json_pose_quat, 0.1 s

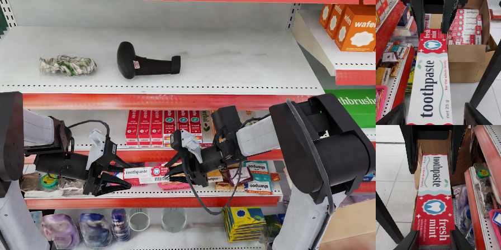R 255 2 90, -4 92 -40, 100 5 2, 23. L 248 100 87, 4 -92 -40, -100 -4 1, 48. Camera -223 -16 702, 72 -4 -69, -4 -100 2
{"right": {"position": [0.255, 0.002, 0.090], "rotation": [0.392, -0.573, -0.608, -0.385], "gripper": 0.023}, "left": {"position": [0.248, 0.100, 0.087], "rotation": [0.382, 0.607, -0.577, 0.392], "gripper": 0.048}}

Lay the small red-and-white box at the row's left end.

{"right": {"rotation": [0.393, -0.573, -0.608, -0.384], "gripper": 0.018}, "left": {"position": [0.250, 0.134, 0.113], "rotation": [0.337, 0.655, -0.545, 0.400], "gripper": 0.060}}
